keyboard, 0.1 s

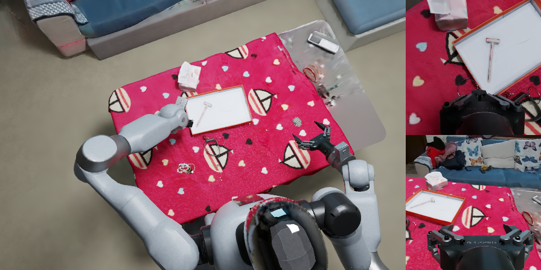R 403 1241 318, -39 58 71, 86 -3 50, 102. L -78 1390 377, 13 97 19, 95 -6 -32, 2. Camera 1479, 0 97 23, 100 0 0

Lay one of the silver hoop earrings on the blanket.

L> a17 f8 w16 j3 x2
